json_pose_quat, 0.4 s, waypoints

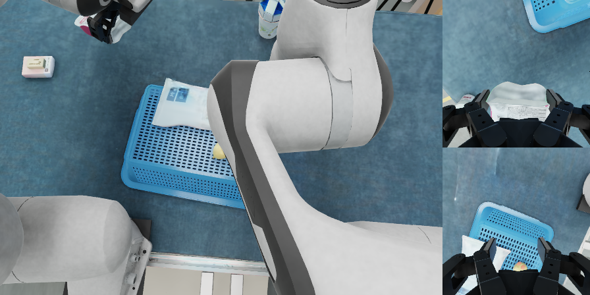R 245 -91 228, 0 -1 -100, -96 -28 0, 56. L 467 264 168, 7 18 -98, -90 44 1, 75. Camera 1 2 804, 30 2 -95, 7 -100 0
{"right": {"position": [0.245, -0.091, 0.228], "rotation": [0.003, 0.799, -0.601, 0.002], "gripper": 0.056}, "left": {"position": [0.467, 0.264, 0.168], "rotation": [0.077, -0.525, 0.846, 0.056], "gripper": 0.075}}

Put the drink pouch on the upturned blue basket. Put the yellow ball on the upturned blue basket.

{"right": {"position": [0.278, -0.169, 0.256], "rotation": [0.001, 0.751, -0.660, 0.004]}, "left": {"position": [0.331, 0.146, 0.185], "rotation": [0.072, -0.630, 0.771, 0.063], "gripper": 0.036}}
